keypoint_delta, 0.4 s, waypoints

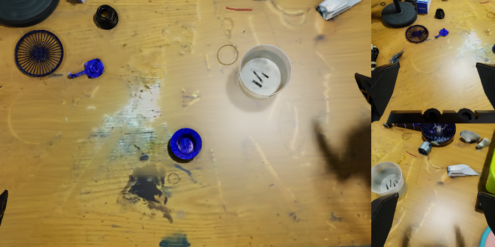R 253 547 154, -43 59 68, 87 6 49, 82. L -247 534 5, 31 55 78, 94 -3 -35, 82. Camera 707, 0 99 14, 100 0 0

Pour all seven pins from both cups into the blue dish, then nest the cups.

R464606487461456468428449512 L573538556543479454571483505
